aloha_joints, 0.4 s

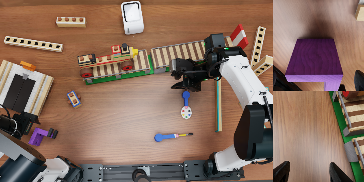R joints 3 99 69 -59 -43 -83, 308 -119 139, 2 68 -73, 100 -6 -3, 44. L joints 52 92 55 -67 4 -19, 139 398 76, -8 -24 -97, 94 -34 1, 88. Camera 22 33 910, 31 -2 -95, -3 -100 1
[0.911, 1.613, 0.957, -1.164, 0.078, -0.325, 0.85, 0.051, 1.721, 1.201, -1.023, -0.756, -1.449, 0.42]

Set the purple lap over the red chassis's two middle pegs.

[0.907, 1.624, 0.926, -1.129, 0.082, -0.327, 0.86, 0.051, 1.721, 1.201, -1.023, -0.756, -1.449, 0.42]
